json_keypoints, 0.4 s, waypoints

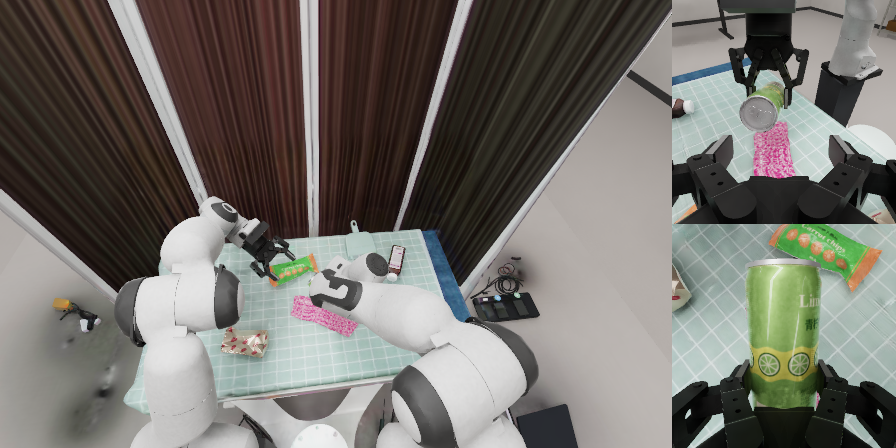R 456 -15 167, 18 36 -91, 84 -55 -5, 53. L 511 140 241, -42 -78 -47, -89 46 2, 85. Camera -50 -20 1161, 64 0 -77, 2 -100 2
{"right": {"points": [434.0, -58.2, 277.2, 425.2, 5.1, 169.2, 486.5, -35.0, 165.6]}, "left": {"points": [560.6, 233.0, 298.0, 464.1, 163.8, 242.7, 557.3, 115.5, 240.3]}}

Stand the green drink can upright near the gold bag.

{"right": {"points": [429.2, -49.1, 280.3, 438.0, 3.7, 171.6, 466.8, -12.8, 171.0]}, "left": {"points": [562.7, 221.5, 286.3, 465.8, 150.6, 234.1, 558.8, 101.9, 233.0]}}
